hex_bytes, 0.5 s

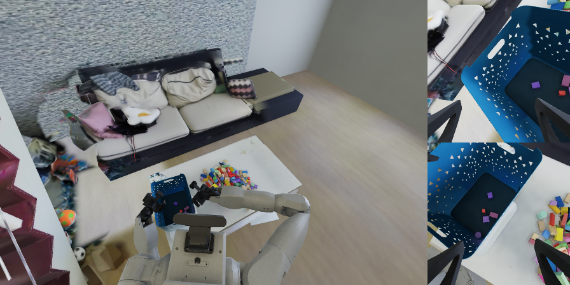R -93 1090 506, -51 79 33, 55 1 83, 87. L -352 1124 505, 7 60 80, 83 41 -38, 89. Camera 1429, 1 75 66, 100 -2 0

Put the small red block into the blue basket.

7DE7E88137F97F87FC032800800800800800800034
